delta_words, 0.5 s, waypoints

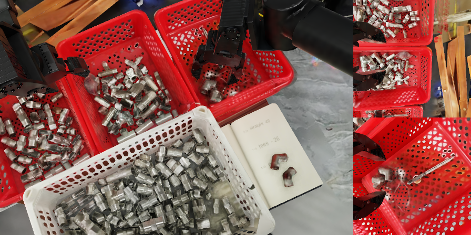R 95 754 373, -5 100 -3, 98 4 -18, 45. L -228 621 306, 7 94 32, 89 -21 40, 31. Camera 806, 0 94 33, 100 0 0

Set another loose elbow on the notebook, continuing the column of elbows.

R down 31 near 2 tipnear 1 cw 1 open 1 L right 0 open 1
